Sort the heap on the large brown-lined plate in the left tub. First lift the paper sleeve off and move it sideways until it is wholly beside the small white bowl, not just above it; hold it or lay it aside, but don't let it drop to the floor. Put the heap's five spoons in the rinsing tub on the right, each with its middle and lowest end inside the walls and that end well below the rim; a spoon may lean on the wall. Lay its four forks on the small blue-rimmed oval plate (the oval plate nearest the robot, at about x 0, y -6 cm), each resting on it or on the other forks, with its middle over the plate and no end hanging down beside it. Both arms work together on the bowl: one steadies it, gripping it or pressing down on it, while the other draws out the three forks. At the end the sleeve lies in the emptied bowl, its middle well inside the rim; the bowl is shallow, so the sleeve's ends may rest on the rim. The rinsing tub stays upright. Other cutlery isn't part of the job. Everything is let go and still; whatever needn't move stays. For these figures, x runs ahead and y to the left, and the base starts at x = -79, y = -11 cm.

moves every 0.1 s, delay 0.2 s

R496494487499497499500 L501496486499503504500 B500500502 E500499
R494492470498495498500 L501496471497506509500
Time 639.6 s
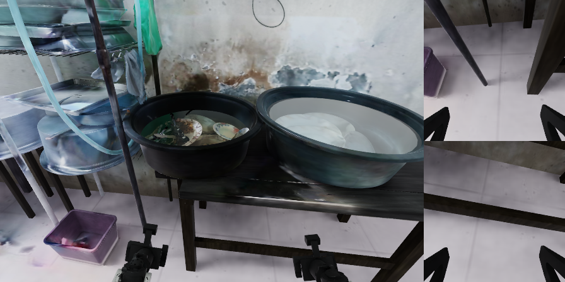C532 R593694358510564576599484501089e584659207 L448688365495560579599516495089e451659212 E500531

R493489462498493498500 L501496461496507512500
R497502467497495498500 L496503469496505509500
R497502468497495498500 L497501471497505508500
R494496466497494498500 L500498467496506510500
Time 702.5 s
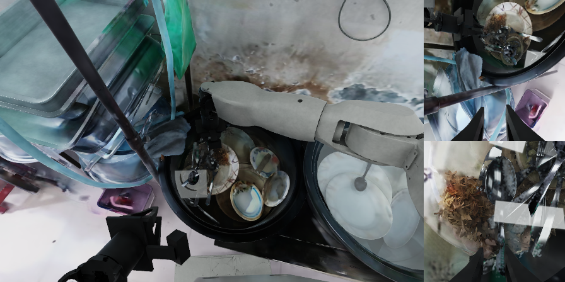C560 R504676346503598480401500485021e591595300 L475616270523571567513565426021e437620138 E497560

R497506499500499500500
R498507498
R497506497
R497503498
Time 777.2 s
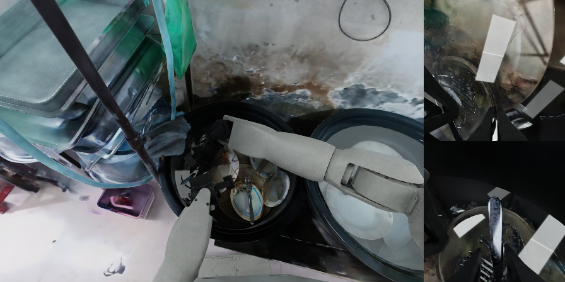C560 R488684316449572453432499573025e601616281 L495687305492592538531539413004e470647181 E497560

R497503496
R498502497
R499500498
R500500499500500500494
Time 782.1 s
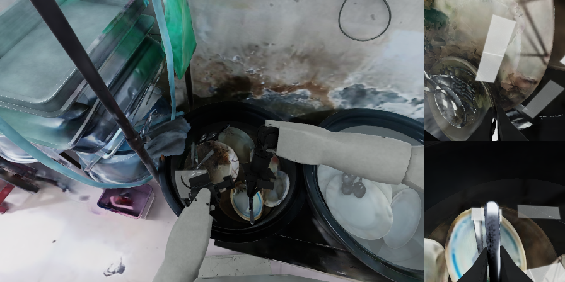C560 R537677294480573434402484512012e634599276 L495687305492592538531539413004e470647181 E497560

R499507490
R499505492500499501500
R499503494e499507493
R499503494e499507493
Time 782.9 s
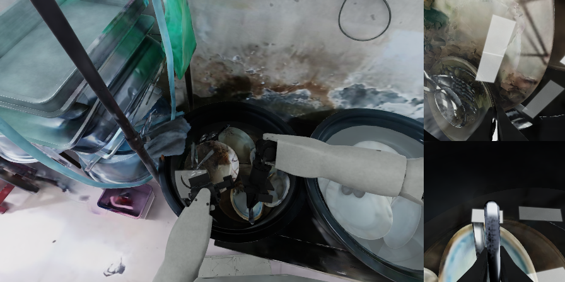C560 R537684287481572434402484511012e634603272 L495687305492592538531539413004e470647181 E497560

R499498500
R499498501
R499498501
R500498501
R500497501
R499498501
R499498501
R500498501
R500498500
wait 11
R500502500
R501504501
R501503501
R501504501
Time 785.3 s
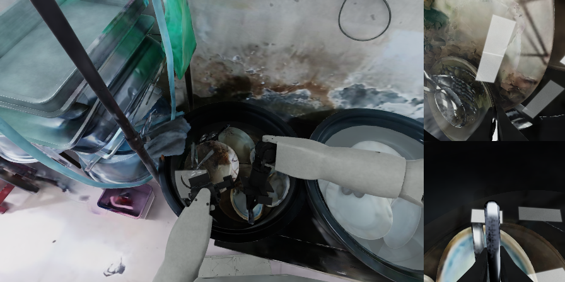C560 R537685286481572434402484511012e634604272 L495687305492592538531539413004e470647181 E497560

R500506500
R499505500
R500505499
R500505500
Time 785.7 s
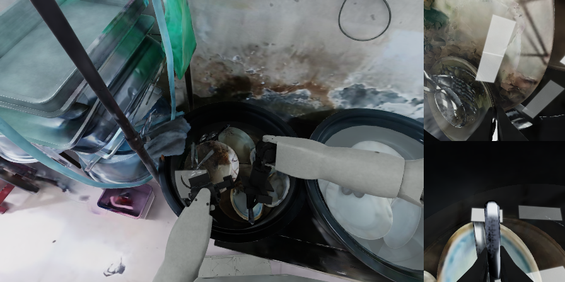C560 R537686287481573434402484511012e634604272 L495687305492592538531539413004e470647181 E497560

R500504500
R500505499
R500506499
R500505499
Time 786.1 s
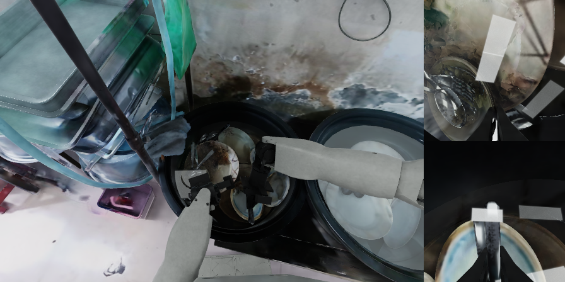C560 R537688287481573434402484511012e633605271 L495687305492592538531539413004e470647181 E497560

R500502498e498504496
Re498504496
R501502497500499499514
R501501499500499499511
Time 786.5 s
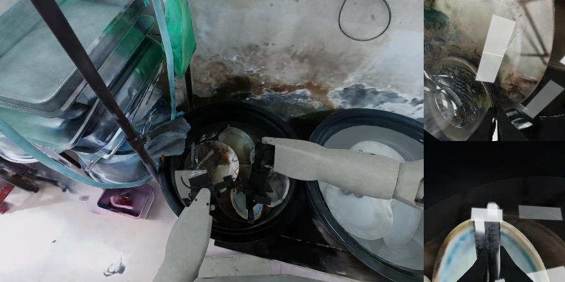C560 R537690287480573434402484512012e633606271 L495687305492592538531539413004e470647181 E497560

R500500500500499500508
R500499500
hold
hold
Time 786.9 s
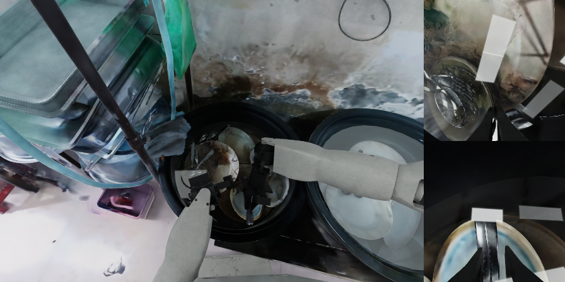C560 R537690287481573434402484511022e632607271 L495687305492592538531539413004e470647181 E497560

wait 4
R504487511500500500508
R507475523500500499508
R509467537502503498505
R509462551506507497500
R506472552507510496500
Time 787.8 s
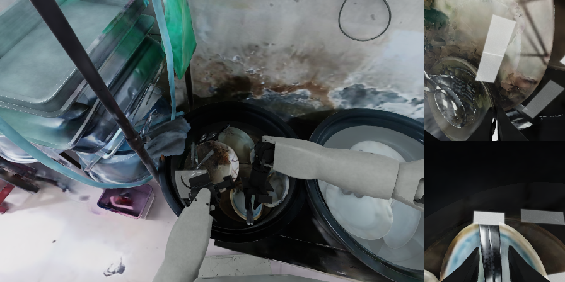C560 R539687289483571432402485510029e632605272 L495687305492592538531539413004e470647181 E497560

R504485545506510495500
R500491540506510495500e495485515
R498495523504506497500e496487512
R496493525504506497500
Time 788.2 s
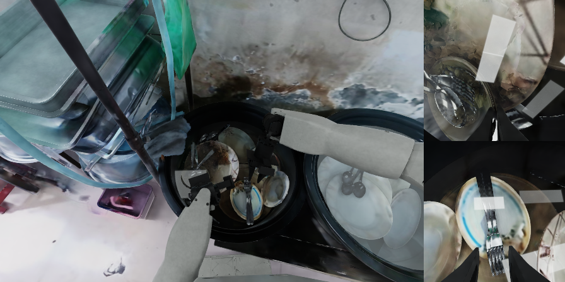C560 R541677308479578441403489520029e634599277 L495687305492592538531539413004e470647181 E497560

R495491534505508497500
R494491541506510496500
R495490530505506497500
R487491526506507497500
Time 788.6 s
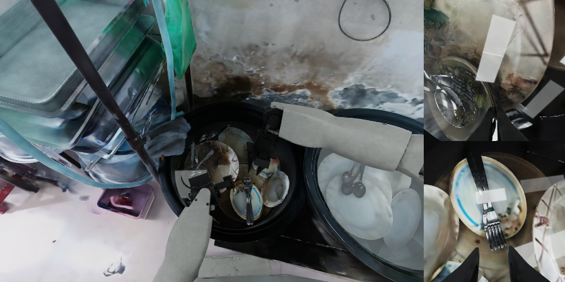C560 R541677318478582447405494530029e631596281 L495687305492592538531539413004e470647181 E497560

R480492527507510496500
R477491528507510496500
R471493520506509496500
R465494516506510495500
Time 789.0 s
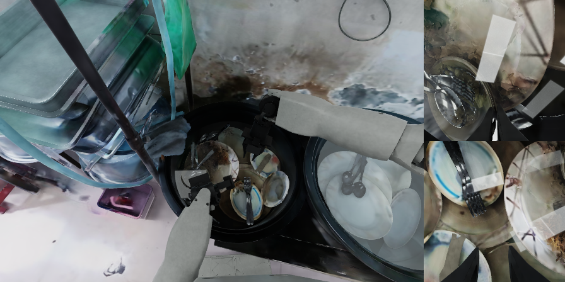C560 R537674330478587457409497541029e627595285 L495687305492592538531539413004e470647181 E497560

R460493514507510495500
R457492511507509496494
R458493507507509497494
R459494504507509496495
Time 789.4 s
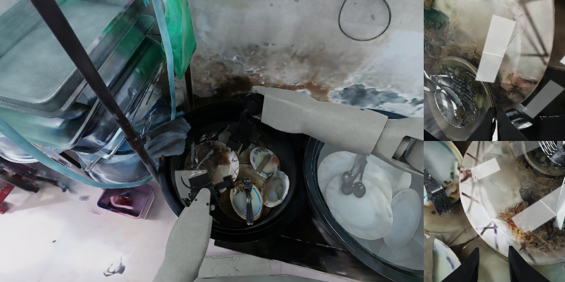C560 R526674336480592467416501553028e619596289 L495687305492592538531539413004e470647181 E497560

R472495502504506497500
R471494496503503499500
R468495492503504499500
R466496490503504498500
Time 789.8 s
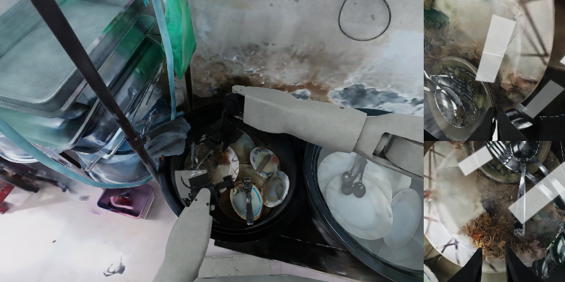C560 R514673338481595475422501562023e611597292 L495687305492592538531539413004e470647181 E497560

R471496490502502499500
R479503491
R488510494
R494514497e493510495
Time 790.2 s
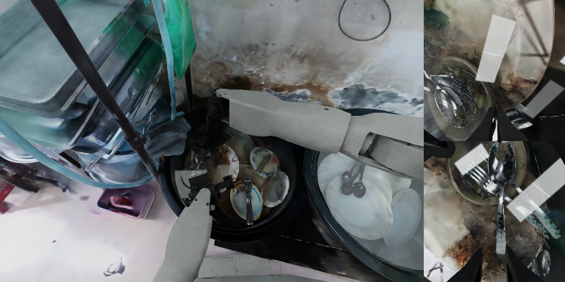C560 R501672335482596479424500565023e604599294 L495687305492592538531539413004e470647181 E497560

R495512497501501500500e494509495
R494511494
R493506495
R494504497501501500500
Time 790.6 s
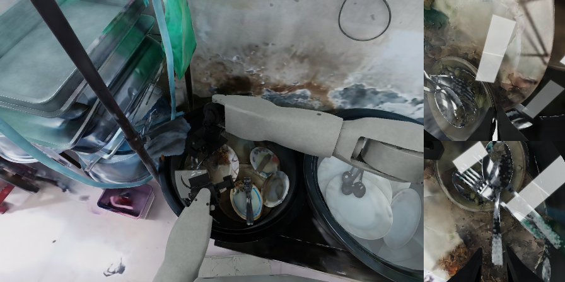C560 R500677334483597480425500566023e602601293 L495687305492592538531539413004e470647181 E497560

R495503500
R496505500
R496505499
R497502499
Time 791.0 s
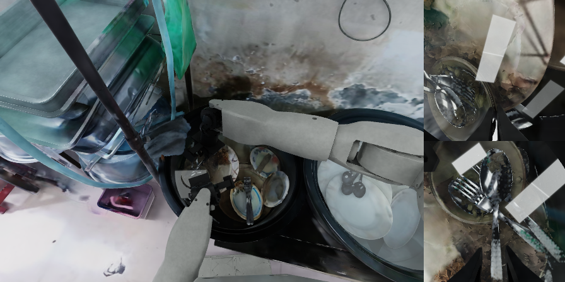C560 R498679332482596480425500566023e600603292 L495687305492592538531539413004e470647181 E497560

hold
hold
hold
hold
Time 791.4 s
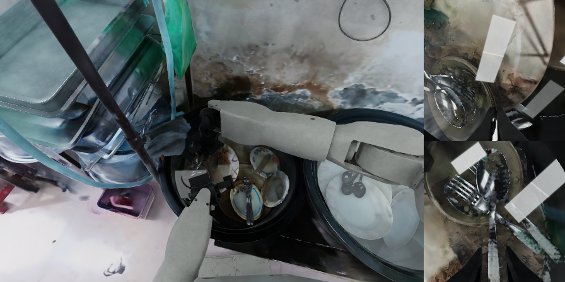C560 R497680332482597481425500566023e599603293 L495687305492592538531539413004e470647181 E497560

R500498500
R500498500
R500498501
R500498501
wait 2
R500502500
R500504499
R500506498
R500507497
R500508497
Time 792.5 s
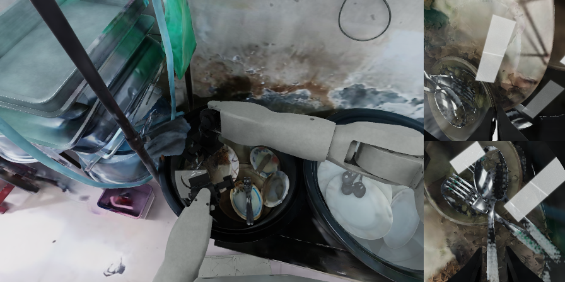C560 R497681333482597482426499567023e599603292 L495687305492592538531539413004e470647181 E497560

R499507497
R499504498
R499503498
R498503498
